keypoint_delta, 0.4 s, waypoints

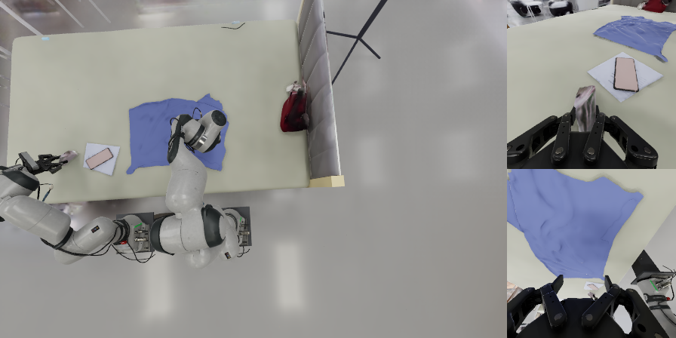R -345 1089 276, -57 82 -2, 6 1 -100, 89. L -1204 1272 185, 51 72 47, 69 -1 -72, 43. Camera 1315, -1 100 10, 100 1 0

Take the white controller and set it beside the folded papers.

R499500500501500505500500496 L493516505474497534529496475
